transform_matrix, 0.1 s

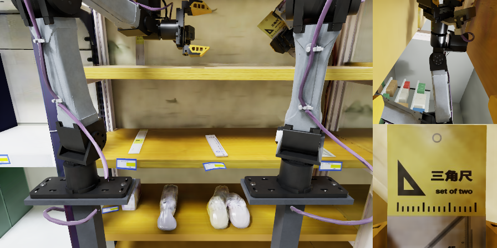R 388 -328 369, 98 19 -6, 18 -69 70, 73. L 273 -57 372, -11 -99 -2, 13 -3 99, 93. Camera -413 2 293, 96 0 -29, 0 -100 0
right matrix: -0.096 0.177 0.980 0.388 0.693 -0.695 0.193 -0.328 0.715 0.697 -0.056 0.369; gripper: 0.073
left matrix: 0.986 0.131 -0.107 0.273 -0.104 -0.032 -0.994 -0.057 -0.133 0.991 -0.018 0.372; gripper: 0.093

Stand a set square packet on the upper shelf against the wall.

right matrix: -0.076 0.061 0.995 0.411 0.552 -0.829 0.093 -0.365 0.831 0.556 0.030 0.388; gripper: 0.070
left matrix: 0.991 0.079 -0.107 0.267 -0.106 -0.015 -0.994 -0.056 -0.080 0.997 -0.006 0.380
